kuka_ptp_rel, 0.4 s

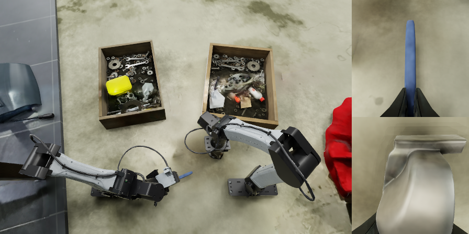R joints 42 85 44 -50 -1 38, 162 -143 32, -2 -1 -100, 6 -100 0, 43. L joints -103 52 15 -16 -24 -28, 18 54 57, 28 -63 -73, -92 -40 0, 10. Camera -125 15 916, 46 2 -89, 0 -100 -2

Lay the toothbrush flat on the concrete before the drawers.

R: PTP_REL {A1 0.00, A2 -0.05, A3 -0.04, A4 0.03, A5 0.00, A6 0.00}
R: GRIP(0.0)
L: PTP_REL {A1 0.54, A2 -0.16, A3 -0.04, A4 -0.08, A5 0.22, A6 0.30}
L: GRIP(0.0)
